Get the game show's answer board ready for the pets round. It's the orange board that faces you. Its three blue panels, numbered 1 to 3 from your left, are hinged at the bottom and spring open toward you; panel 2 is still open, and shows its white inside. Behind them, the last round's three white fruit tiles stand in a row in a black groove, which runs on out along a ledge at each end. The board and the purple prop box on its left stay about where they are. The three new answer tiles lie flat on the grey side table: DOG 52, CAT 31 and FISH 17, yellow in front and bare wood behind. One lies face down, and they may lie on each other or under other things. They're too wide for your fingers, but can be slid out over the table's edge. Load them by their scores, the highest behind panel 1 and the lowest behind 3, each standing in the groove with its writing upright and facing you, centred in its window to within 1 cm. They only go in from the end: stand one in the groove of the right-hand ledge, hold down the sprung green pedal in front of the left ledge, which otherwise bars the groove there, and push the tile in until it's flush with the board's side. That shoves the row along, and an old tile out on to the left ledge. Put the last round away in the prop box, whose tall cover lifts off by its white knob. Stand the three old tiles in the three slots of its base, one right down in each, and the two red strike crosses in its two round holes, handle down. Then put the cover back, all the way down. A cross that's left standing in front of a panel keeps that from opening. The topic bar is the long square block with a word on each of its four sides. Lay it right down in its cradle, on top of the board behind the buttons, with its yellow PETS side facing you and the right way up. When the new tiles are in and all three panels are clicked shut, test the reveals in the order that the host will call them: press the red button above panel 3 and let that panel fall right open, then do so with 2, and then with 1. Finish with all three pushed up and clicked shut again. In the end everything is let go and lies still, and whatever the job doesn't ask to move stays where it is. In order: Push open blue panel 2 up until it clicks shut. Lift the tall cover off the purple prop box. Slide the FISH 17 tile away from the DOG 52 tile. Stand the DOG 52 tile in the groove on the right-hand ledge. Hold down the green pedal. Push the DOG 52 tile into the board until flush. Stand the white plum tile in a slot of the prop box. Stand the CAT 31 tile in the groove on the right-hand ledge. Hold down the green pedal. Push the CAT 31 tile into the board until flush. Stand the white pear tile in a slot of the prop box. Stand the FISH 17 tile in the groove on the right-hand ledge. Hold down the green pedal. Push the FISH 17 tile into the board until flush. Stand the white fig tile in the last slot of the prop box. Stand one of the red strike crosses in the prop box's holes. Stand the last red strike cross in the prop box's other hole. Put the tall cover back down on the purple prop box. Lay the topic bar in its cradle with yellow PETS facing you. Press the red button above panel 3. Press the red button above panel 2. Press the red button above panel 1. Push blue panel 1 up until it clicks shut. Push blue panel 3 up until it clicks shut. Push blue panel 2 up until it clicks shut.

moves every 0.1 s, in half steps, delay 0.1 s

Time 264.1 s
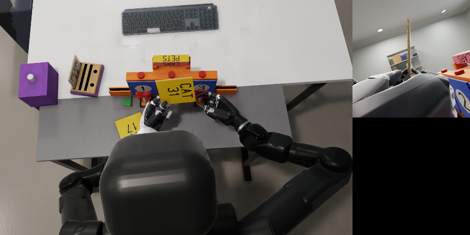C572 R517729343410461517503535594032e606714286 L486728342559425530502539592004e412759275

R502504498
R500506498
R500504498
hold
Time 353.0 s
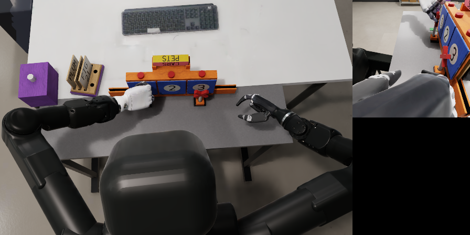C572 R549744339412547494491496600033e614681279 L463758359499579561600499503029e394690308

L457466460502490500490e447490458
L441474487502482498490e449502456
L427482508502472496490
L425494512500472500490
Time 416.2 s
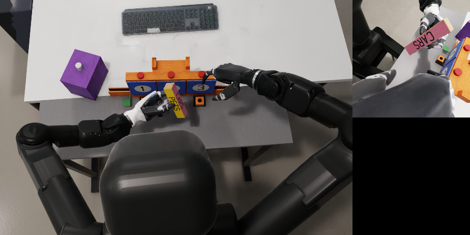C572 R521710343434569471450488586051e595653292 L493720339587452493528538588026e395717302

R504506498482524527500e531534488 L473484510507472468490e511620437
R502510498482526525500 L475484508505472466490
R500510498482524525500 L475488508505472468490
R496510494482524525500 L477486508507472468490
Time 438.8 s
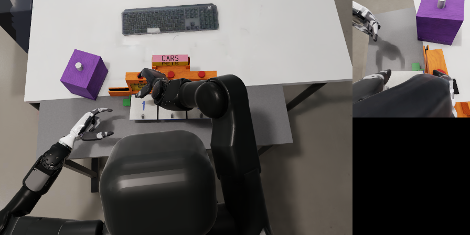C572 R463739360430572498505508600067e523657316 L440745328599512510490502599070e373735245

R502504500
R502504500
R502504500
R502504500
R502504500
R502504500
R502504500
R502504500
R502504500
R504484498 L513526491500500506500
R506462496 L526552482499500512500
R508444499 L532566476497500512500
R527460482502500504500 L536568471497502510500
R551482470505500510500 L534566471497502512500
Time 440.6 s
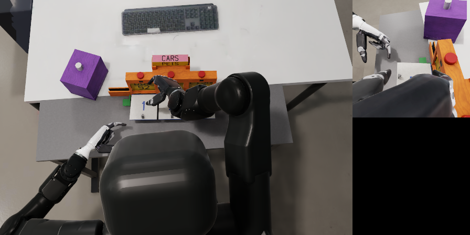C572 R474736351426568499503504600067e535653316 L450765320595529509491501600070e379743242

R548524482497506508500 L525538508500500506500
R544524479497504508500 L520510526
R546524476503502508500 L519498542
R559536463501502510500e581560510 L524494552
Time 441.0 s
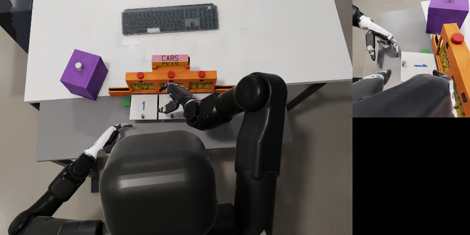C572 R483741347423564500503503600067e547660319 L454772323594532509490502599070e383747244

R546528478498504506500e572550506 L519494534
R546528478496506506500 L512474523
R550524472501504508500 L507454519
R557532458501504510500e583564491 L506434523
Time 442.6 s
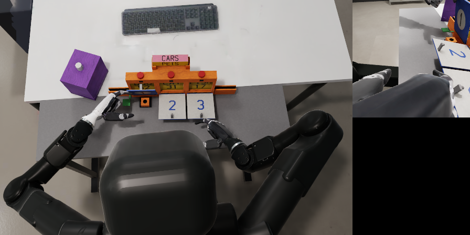C572 R515759322412547503503498600067e593696306 L456750346594532509490502600070e380736270

R576556502502508506500 L501486536
R563560519500506506500 L497486534
R552552528e534540451 L500492524
R521520544502502500500e523526466 L503496514e496476522
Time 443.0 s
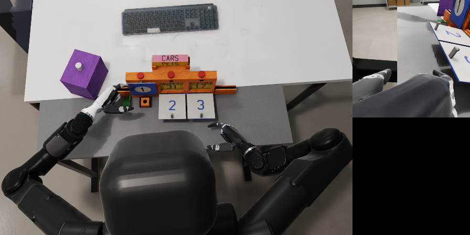C572 R527769323409542506505497600067e601702297 L456749352594533509490502599070e380732276

R501492560 L506496506e493472517
R495456558 L502498502
R494428548 L498494504
R495424538506500500500e515456491 L500498502
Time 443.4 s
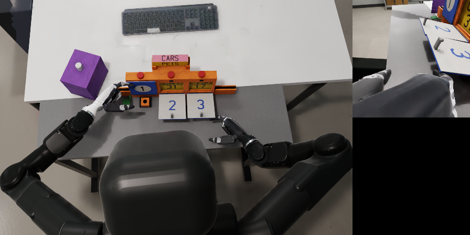C572 R528769330410543506507499600067e603704294 L456749353594532508491502600070e380728278

R498424548508500503500e513460491 L500498502e495480510
R500428556 L500496502e493476511
R500438554 L498498504
R497442562506500498500 L500496504
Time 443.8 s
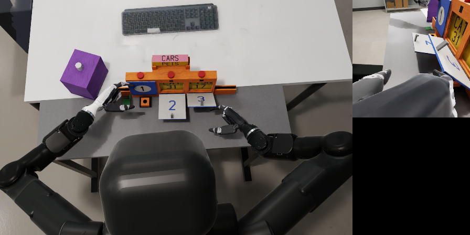C572 R527757338409542506506499600067e605696294 L456748353594532508491502600070e379726279

R499450562 L500500500
R499454560506500500500
R500462548506500500500e498488504 Le495478512
R501472542 Le493474511
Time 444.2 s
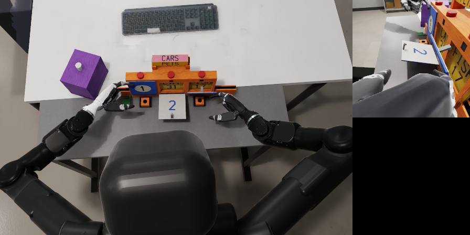C572 R527751347410542506505498600067e604692296 L457748353595531508491502600070e379725280

R501478536
R501484532
R500484528
R498486520
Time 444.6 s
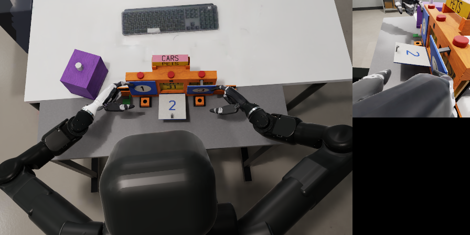C572 R528749351410542507506498600067e603692296 L457748353594532508491501600070e378723281

R499486518
R498486520 Le497480510
R498486524 Le497480510
R498486524
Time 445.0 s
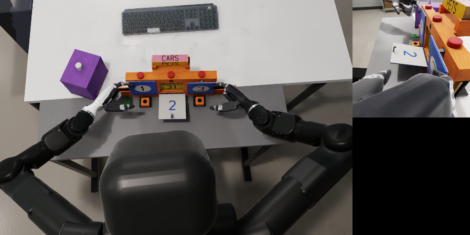C572 R528749354410542506506498600067e602691297 L456748353594532508491502600070e378722281

R499488518
R499488512
R499488508
R500488506
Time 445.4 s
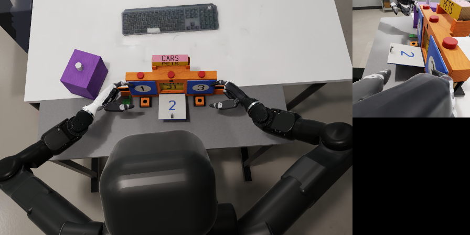C572 R528749355410543507506498600068e602692298 L456748353594532508491502600070e378721282

R500488506
R500488506
R500490506
R500492504
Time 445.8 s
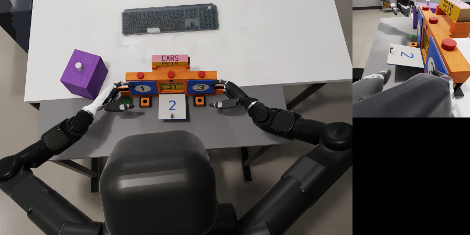C572 R527748356410542507506497600068e602691298 L456748353594532508491502600070e378720282

R500496502
hold
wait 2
R496500470504492498500 L490496477506510500500
R495498441508482499500 L480492454510520501500
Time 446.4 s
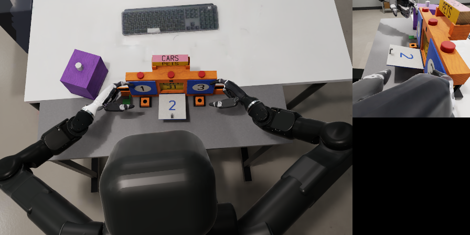C572 R527747355410542506505496600068e602691298 L456748353595532508492501600070e377720281

R498502446504486500500 L477498460508516505500
R499514462502484498500 L461506461504514504500
R490520469508474497500 L447502456504516502500
R488518477506476498500 L445508466502512504500
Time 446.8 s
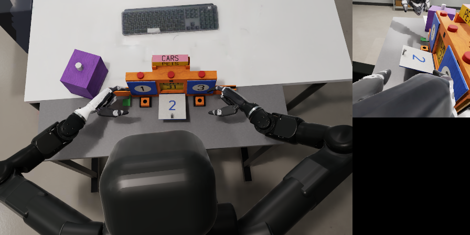C572 R525746346410543495489488599068e604691295 L450744344595531497506493600070e373716276

R488526477506478498500e500532496 L438508467502510506500
R478532468508472499500e498540498 L439502461504514504500e480496452
R482530473506478500500 L445504466502510504500e484506455
R475536464504482498500 L446508470502508502500
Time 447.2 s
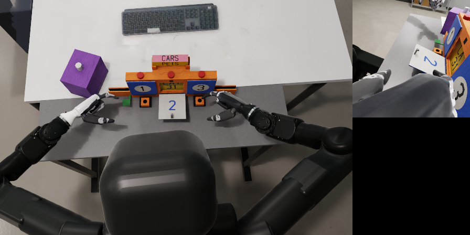C572 R522751342413545483473484595068e603696296 L439744338594533490514492599070e369714269

R466538451504484498500 L449506464502512502500
R458540443502484500500e494548498 L443506465502510504500
R459542435498498500500e499554490 L461504481e496516470
R461540433492516501500 L485506493e502530476
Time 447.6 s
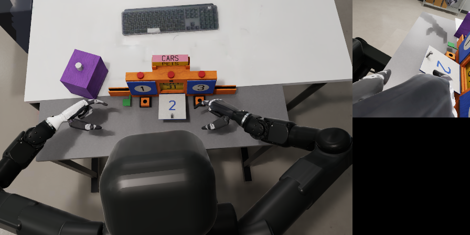C572 R515757334415548479466479592068e602702296 L430744332592535484521489597070e367713263

R463534431490518503500 L500508496
R463534439488524505500 L505512492
R466538449486532505500 L502512494
R465540457484534505500 L502508496e509532489
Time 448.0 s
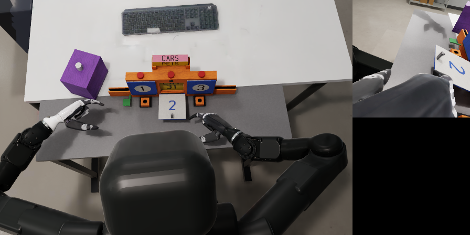C572 R510763326411546495486484598068e600712295 L430744332593534485520490597070e367717261

R466538467483534507500 L502506496e511538487
R467538483483536507500 L502504498
R467542491483536507500 L500506496
R462526519490522505500
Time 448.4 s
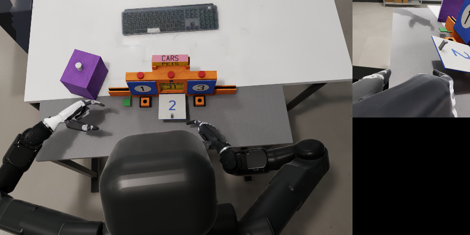C572 R506768325411544512509492599068e594724295 L430745332593534485520490597070e368720260

R458512543492510501500 Le511530491
R475500540 Le513536489
R486464531501500490500e476456548
R494442522498498480500e479430559
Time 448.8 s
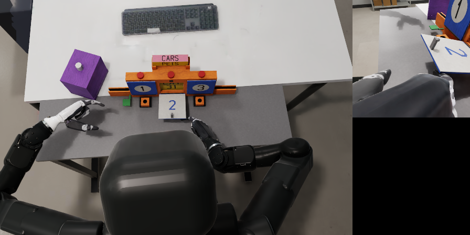C572 R500771330413546516519500598068e587726300 L430745332593534484520490597070e369723259

R490422527504496478500
R489418541507496485500 Le511526493
R492422552505498484500 Le513530493
R492432548507500487500
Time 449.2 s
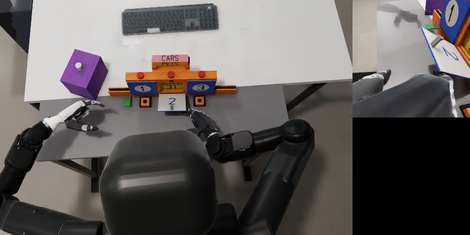C572 R500760336419558513517501599068e583712309 L430745332593535484520490597070e370725258

R491436558509500493500
R495450558506502496500
R498460554 Le512524497
R499472542e485442515 Le514528495
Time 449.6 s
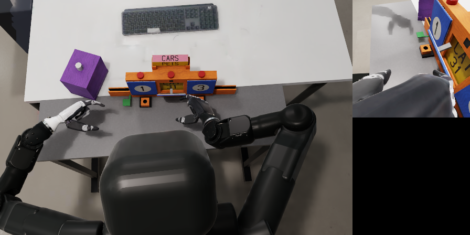C572 R498750345421560514516498599068e579698315 L430745332592535484521491597070e371728257

R501482536e483444513
R501486532
R502490530
R502494522
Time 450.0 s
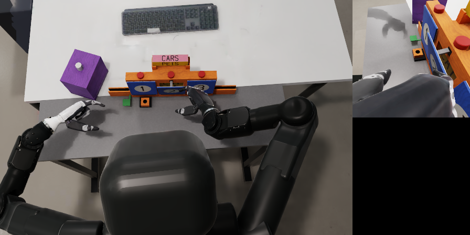C572 R498748351421560515516497599068e577691316 L430745332593534484520490597070e372730257

R503496514e481464509 Le512522499
R501498512e477458510 Le514524497
R501496518
R497496518
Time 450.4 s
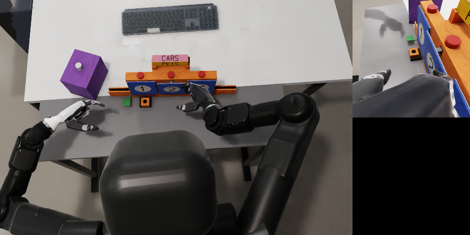C572 R499748354422560515517497599068e575686317 L430745332593534484520490597070e373732257

R499496518
R499498512e484476505
R500500506e484478505 Le508512501
Le508512501
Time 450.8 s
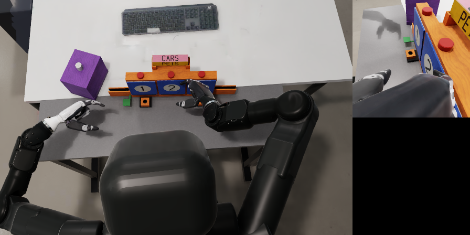C572 R499747356421560515517497599068e574684318 L430745332592535484520491597070e374733257

hold
hold
hold
hold
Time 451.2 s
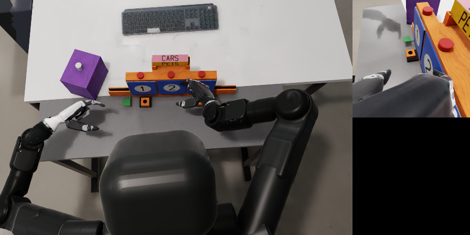C572 R499747356421560515517497599068e573682318 L430745332593534484520490597070e374734256

R516496475500498500500
R532490450500496500500
R534492449
R555494468500496500500
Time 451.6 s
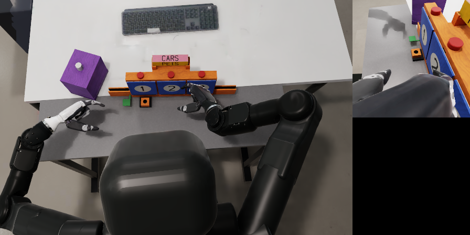C572 R502746350421560513514497599068e577681316 L430745332593534484520490597070e374734256

R568496477500492500500e557472464
R577500484498494498500e559470461
R581498486500496498500
R579492484500494500500
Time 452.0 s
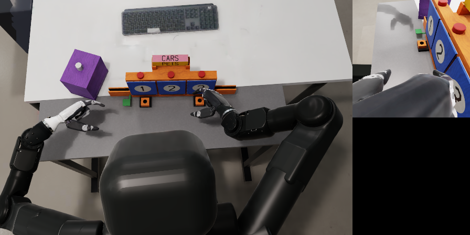C572 R513745346420559508507496600068e587677309 L430745332593535484520490597070e374734256

R578498482498496500500
R579498484500496498500
R577498484500496498500
R577500484498498500500
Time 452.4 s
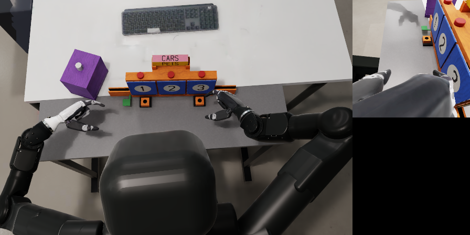C572 R526744342420560503500496600068e597674300 L430745332593535484520490597070e374734256

R553502492
R545504494500500498500
R539504489
R537502489498498500500
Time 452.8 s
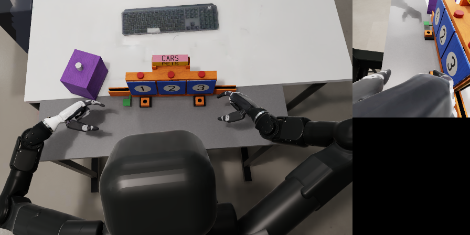C572 R534743341420560501498495600068e603673294 L430745332593535484520490597070e374734256

R537502493
R529502494500500500500
R525504494
R521506492498498498500
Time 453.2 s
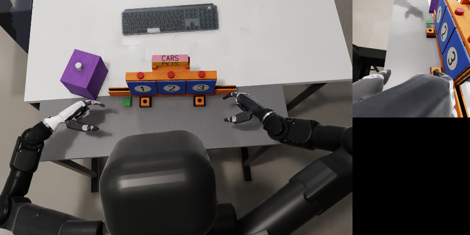C572 R539743340419559500497495600068e606672290 L430745332593535484520490597070e374734256

R521504492
R521502494
R518502495
R510502497
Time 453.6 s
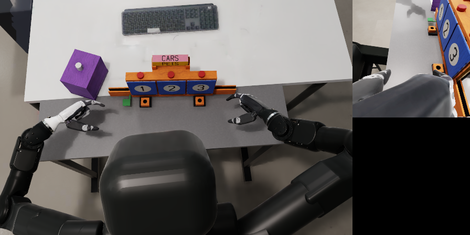C572 R542743339420560499496496600068e607672288 L430745332593535484520490597070e374734256

R504502496
R502504496
R504504496
R504502496
R502502496
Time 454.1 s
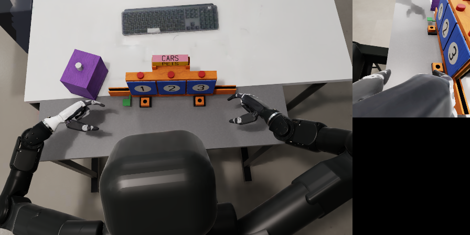C572 R542743339420560499496496600068e607671287 L430745332593535484520490597070e374734256

hold
hold
hold
hold
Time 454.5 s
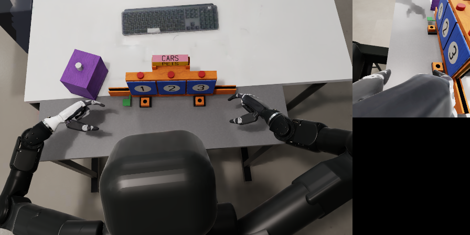C572 R542743339420560500496496600068e607671287 L430745332593535484520490597070e374734256

hold
hold
hold
hold
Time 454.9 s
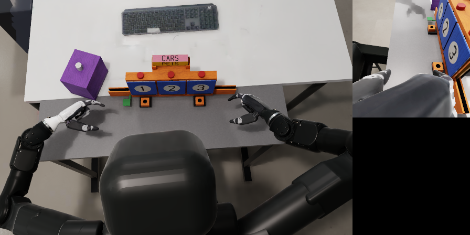C572 R542743339420560499497496600068e607671287 L430745332593535484520490597070e374734256

hold
hold
hold
hold
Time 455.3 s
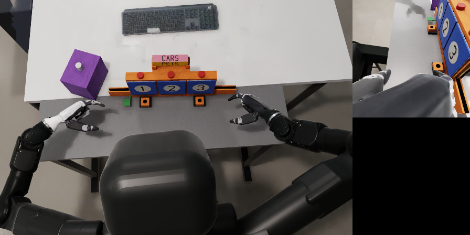C572 R542743339420560499497496600068e607671287 L430745332593535484520490597071e374734256

done
